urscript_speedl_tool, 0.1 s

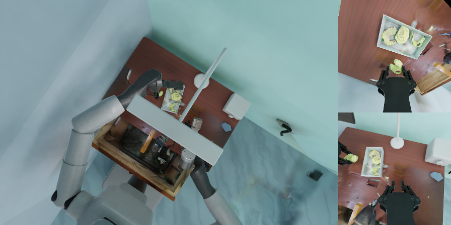R 120 1098 7, 17 77 62, 97 -1 -26, 23. L -65 1120 178, 1 100 -3, 4 -3 -100, 45. Camera 1199, 0 100 6, 100 0 0

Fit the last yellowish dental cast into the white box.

speedl(in_tool([-0.002, 0.000, 0.004, 0.00, 0.00, 0.00]), a=5) # right
rq_move(178) # right
speedl(in_tool([0.096, 0.081, 0.010, -0.08, -0.03, 0.34]), a=5) # left
rq_move(142) # left
